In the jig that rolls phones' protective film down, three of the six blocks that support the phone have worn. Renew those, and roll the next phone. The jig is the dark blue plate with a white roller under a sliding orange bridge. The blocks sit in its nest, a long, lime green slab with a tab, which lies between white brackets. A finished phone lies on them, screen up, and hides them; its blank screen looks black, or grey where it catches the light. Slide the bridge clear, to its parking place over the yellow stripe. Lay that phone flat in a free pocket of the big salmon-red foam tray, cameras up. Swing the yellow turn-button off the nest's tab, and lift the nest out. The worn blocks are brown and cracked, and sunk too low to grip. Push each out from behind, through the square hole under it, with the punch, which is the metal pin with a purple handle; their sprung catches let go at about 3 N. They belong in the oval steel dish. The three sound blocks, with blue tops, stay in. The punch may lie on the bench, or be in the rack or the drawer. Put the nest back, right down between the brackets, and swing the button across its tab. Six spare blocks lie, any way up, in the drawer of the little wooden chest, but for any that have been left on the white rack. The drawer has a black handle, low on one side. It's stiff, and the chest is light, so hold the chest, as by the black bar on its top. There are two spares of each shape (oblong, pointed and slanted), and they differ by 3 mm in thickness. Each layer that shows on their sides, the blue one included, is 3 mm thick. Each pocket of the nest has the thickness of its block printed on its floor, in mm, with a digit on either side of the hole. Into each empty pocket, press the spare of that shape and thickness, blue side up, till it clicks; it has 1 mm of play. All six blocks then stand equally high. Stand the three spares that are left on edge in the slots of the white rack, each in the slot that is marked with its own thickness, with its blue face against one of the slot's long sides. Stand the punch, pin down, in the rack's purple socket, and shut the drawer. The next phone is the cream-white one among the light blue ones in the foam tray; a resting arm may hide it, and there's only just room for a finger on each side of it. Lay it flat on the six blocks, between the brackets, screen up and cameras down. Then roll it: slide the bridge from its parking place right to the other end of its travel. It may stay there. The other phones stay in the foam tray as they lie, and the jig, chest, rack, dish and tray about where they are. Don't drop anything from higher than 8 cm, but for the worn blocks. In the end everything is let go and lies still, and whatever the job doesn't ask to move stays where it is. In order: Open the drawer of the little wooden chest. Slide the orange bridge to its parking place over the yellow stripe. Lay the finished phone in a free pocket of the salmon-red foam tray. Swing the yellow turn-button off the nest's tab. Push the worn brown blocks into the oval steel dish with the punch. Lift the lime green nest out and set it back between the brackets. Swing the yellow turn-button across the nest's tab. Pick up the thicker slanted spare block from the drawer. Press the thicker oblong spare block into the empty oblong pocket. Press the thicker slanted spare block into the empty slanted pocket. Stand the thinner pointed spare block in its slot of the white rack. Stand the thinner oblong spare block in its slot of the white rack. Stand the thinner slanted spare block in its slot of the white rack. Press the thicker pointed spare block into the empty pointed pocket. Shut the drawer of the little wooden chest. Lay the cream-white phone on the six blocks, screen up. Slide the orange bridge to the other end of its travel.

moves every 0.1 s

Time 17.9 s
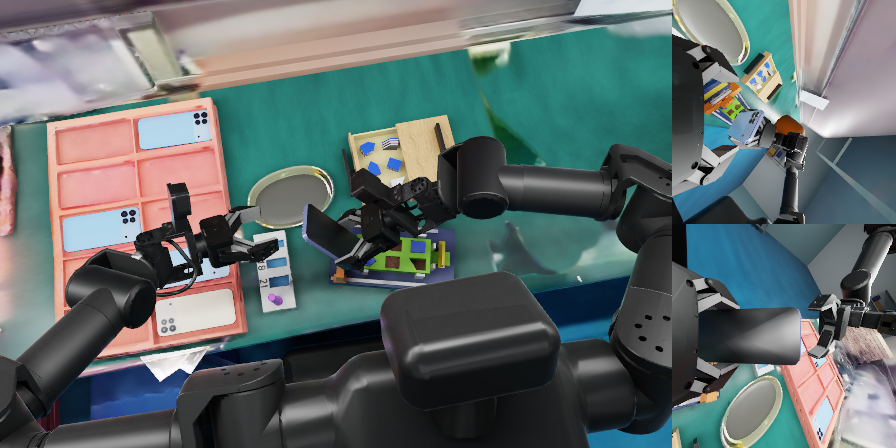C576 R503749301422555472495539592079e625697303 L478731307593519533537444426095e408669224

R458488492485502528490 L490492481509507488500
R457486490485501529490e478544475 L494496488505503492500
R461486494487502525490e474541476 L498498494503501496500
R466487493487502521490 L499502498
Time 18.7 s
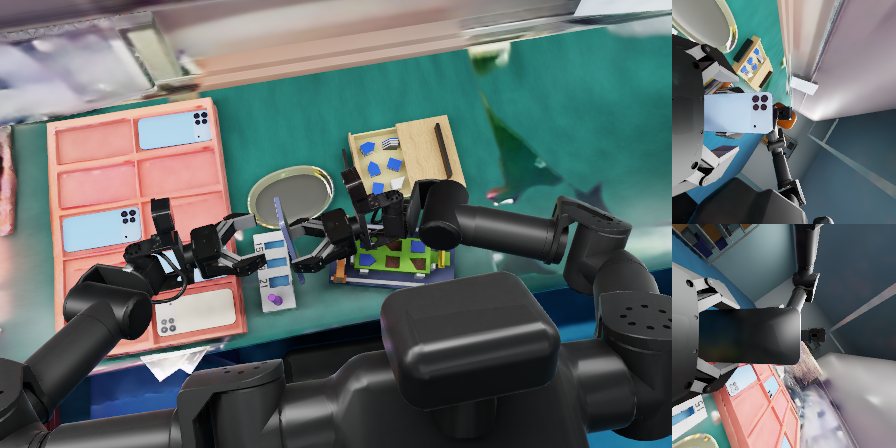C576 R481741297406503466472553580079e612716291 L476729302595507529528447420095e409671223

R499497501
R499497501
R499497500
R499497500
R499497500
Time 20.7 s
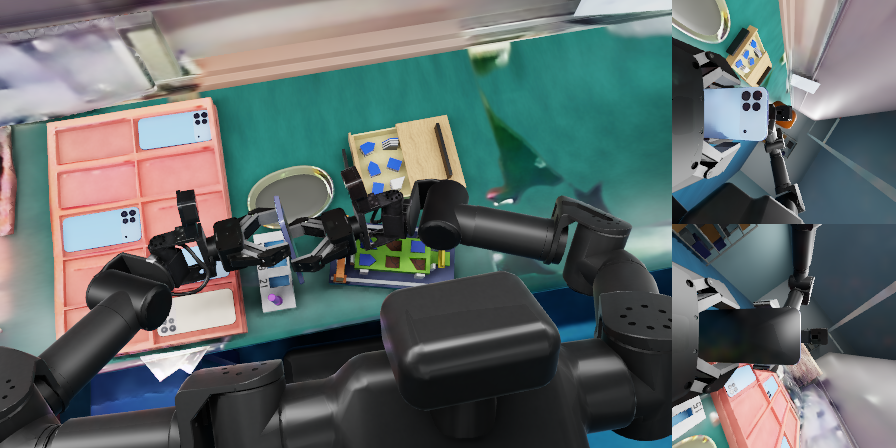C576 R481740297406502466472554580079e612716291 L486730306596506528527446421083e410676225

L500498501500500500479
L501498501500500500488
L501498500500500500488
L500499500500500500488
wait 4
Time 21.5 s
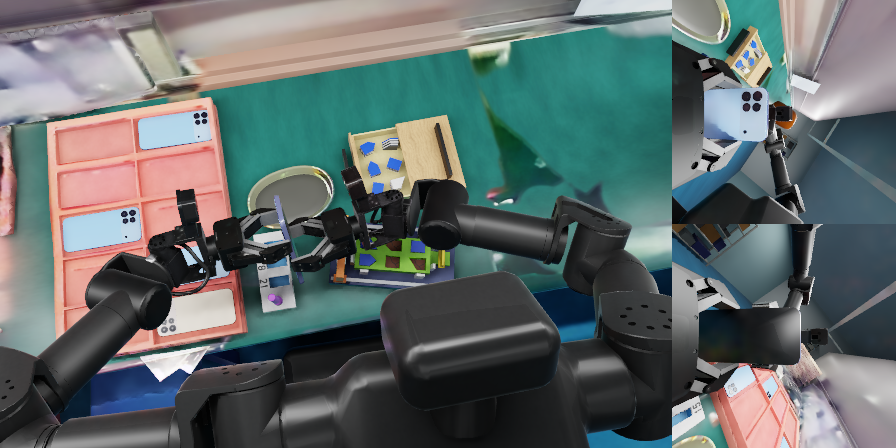C576 R481740297406502466472554580079e612716291 L486730306596507528527446421079e410676225

R500500500500500500518
R500500500500500500518
R500500499500500500514
R500500499500499500505
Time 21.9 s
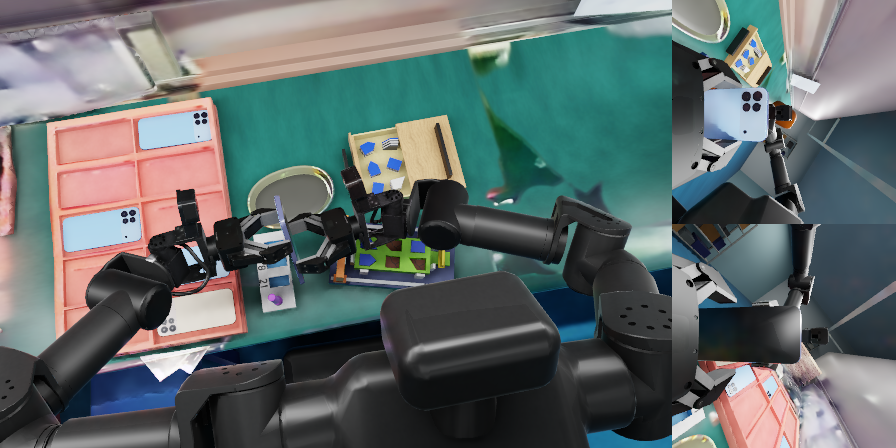C576 R481740297406502466472554580096e612716291 L486730306596506528527445421079e410676225

hold
hold
hold
R510501503 L491499498
R520500507 L483499496
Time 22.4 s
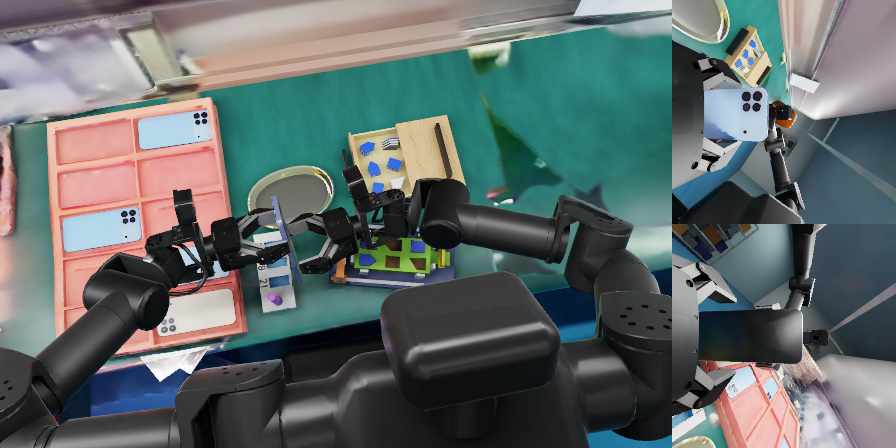C576 R483740297406502465471554579096e614715291 L484729305596506528527446420079e409675225

R530502512502501499491 L474504500500500505490
R533501511504501499491 L470509504501500510490
R539509509515499494477 L462515517503501521490
R543515507525498489482 L457521527503502529490
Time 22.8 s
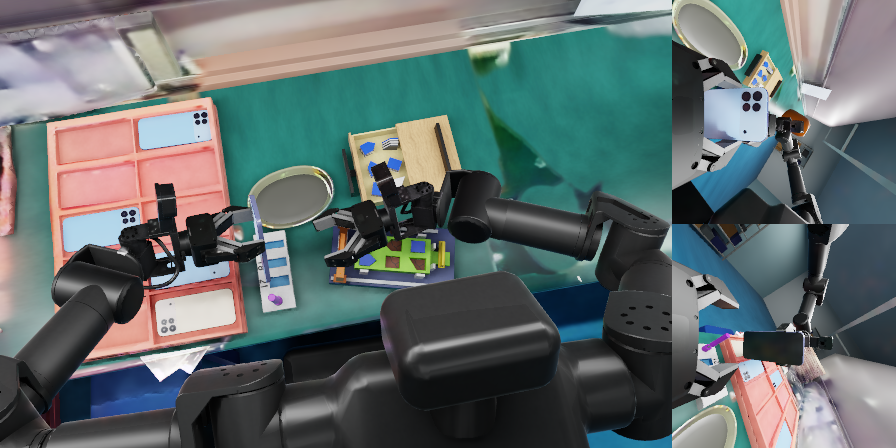C576 R497743301407513466474542587079e625710291 L470735308593527526536454419079e409671225

R543516506529496488477e535478498 L455520536505503532490
R541517503529494487486e530479496 L458521538505505532490
R538517502528492487483 L462521540504506531490
R537517501528490486489 L464521540503507531490
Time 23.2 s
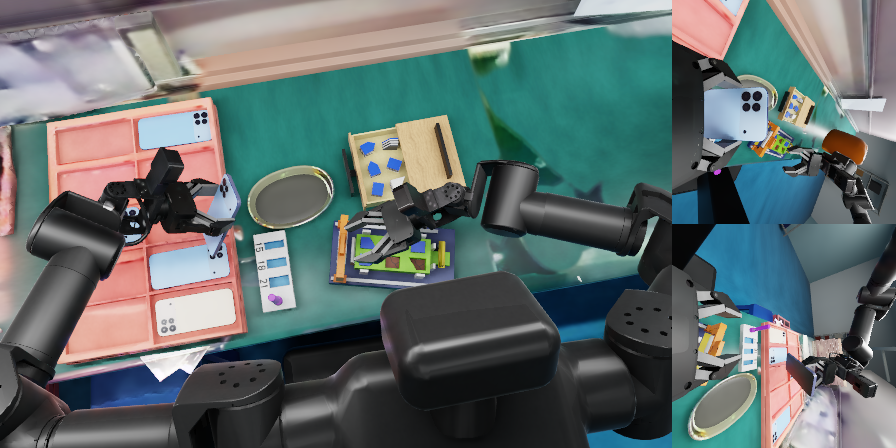C576 R514752303416545470469506595056e637701291 L452747322571568520546478414079e410676232

R536517500527488486485 L466522540501509531490
R536517500526486486489 L466523540500509530490
R536518500525484485485 L468525540499510530490
R535518500523483485490 L468527538498511530490e522523545
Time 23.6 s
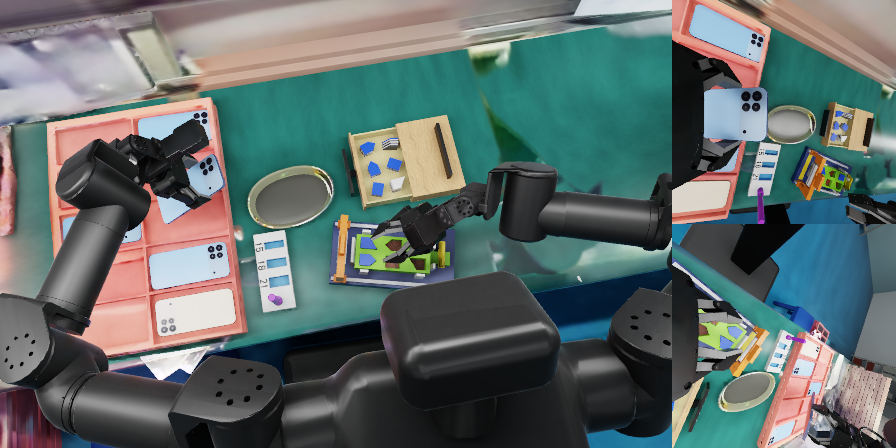C576 R529760303435572477447479582039e643692292 L436758337534593511538497407079e416686249

R535518500521482484486e507490500 L470529537496512529490e527521548
R535518500521481483490e505493499 L471533536494511528490
R534518499519479484486 L475532530494510524490
R535518498516478483490 L480530524495508519490
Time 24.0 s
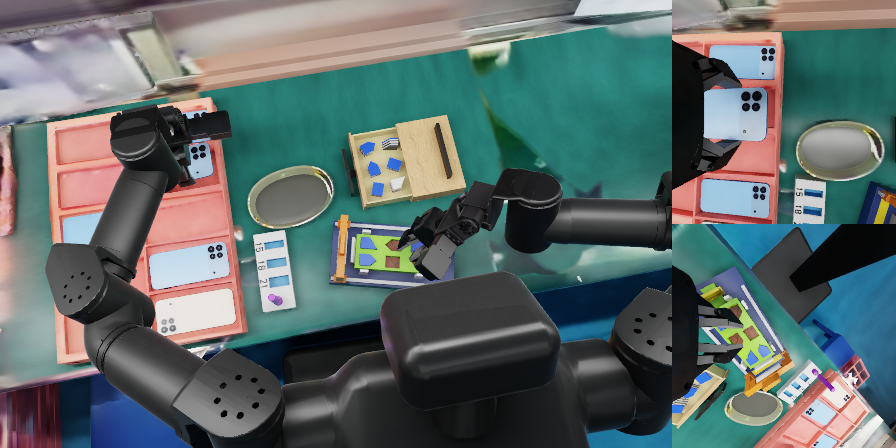C576 R544768304461591486420474554023e645689293 L424771351498600501522501402079e428692267

R536518500515478482491 L486529513496504511490
R536518500514477481495 L494527506498502505490
R532517499510478482500 L496521501
R529515499508480483500 L499515499
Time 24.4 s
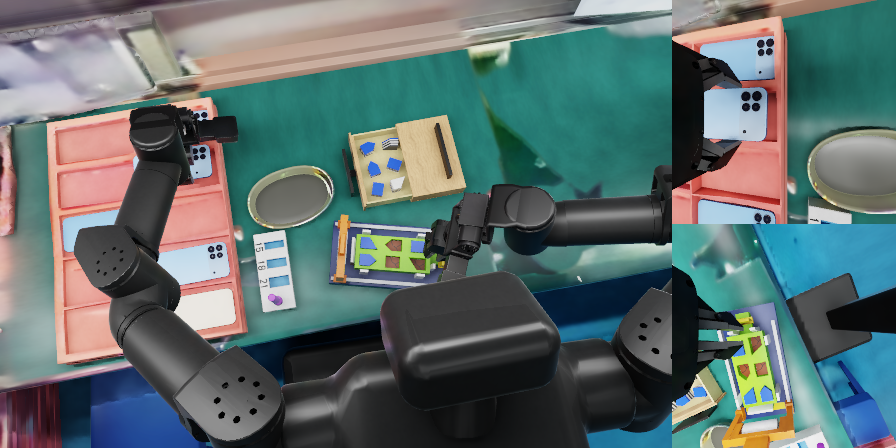C576 R559775305490599497403491521017e643687296 L422780354491600499519500402079e435694275

R522511501506486488500 L499509498
R514507500503491493500 L499504498
R507503501501496496500
R502501500
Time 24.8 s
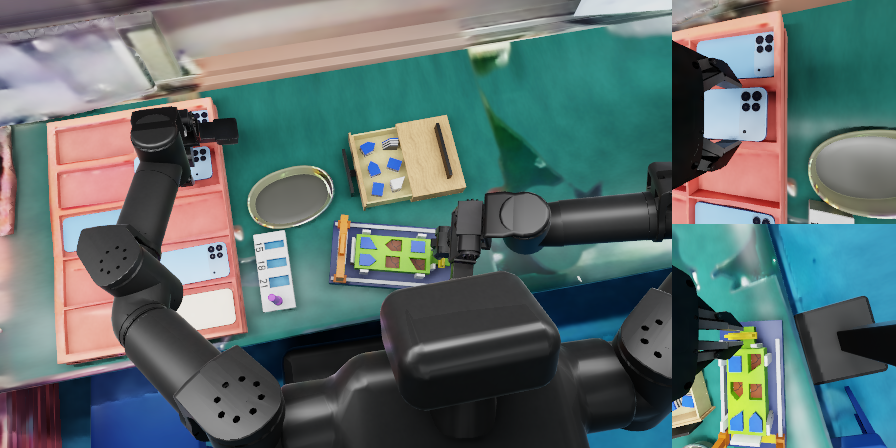C576 R563778305499600501400499510017e642686297 L421781354490600498519500402079e436695275

Re501504497
Re501503497
hold
hold
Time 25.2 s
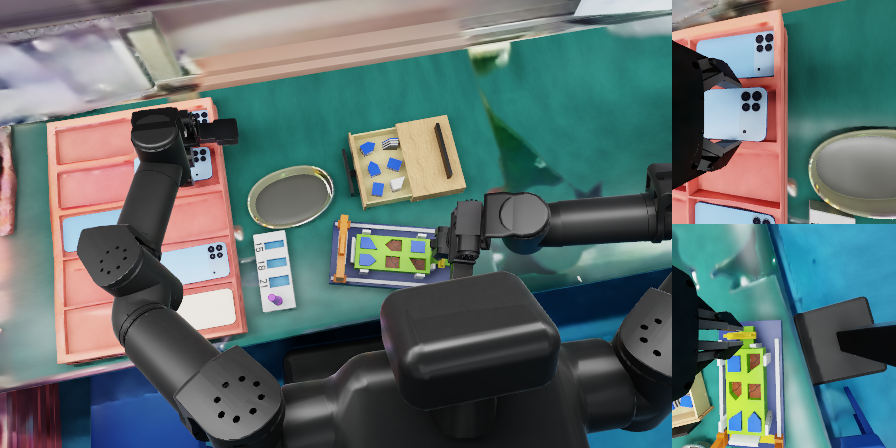C576 R563778305500600500400500509017e642687297 L421781353490600498519500402079e436695275

hold
hold
hold
hold
